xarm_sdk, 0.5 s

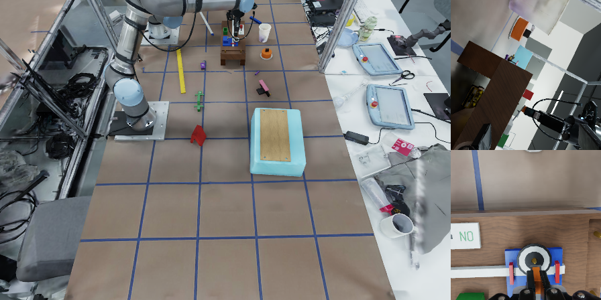R 500 151 150, -8 0 -100, -2 -100 0, 9. L 511 406 114, 23 -97 0, 46 10 88, 87. Camera 434 -1117 997, 0 49 -87, 100 -1 -1
right.set_servo_cartesian([499.8, 150.6, 149.7, 179.9, 4.5, -1.4])
right.set_gripper_position(87)
left.set_servo_cartesian([510.7, 405.9, 114.3, 90.3, 28.1, 13.2])
left.set_gripper_position(849)

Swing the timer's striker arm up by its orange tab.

right.set_servo_cartesian([491.2, 150.8, 161.6, 179.9, -10.8, -1.4])
right.set_gripper_position(2)
left.set_servo_cartesian([510.9, 405.9, 114.1, 90.3, 28.1, 13.2])
